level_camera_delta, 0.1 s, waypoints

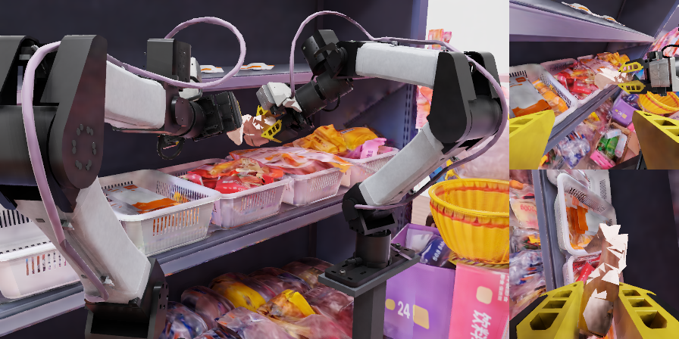R 19 165 998, -81 55 22, -36 -75 55, 27. L -86 133 857, 21 21 95, 95 -29 -14, 84. Camera 412, 0 25 97, 100 0 0

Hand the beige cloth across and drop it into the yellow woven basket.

R630500580479596526495 L540590600482477534501
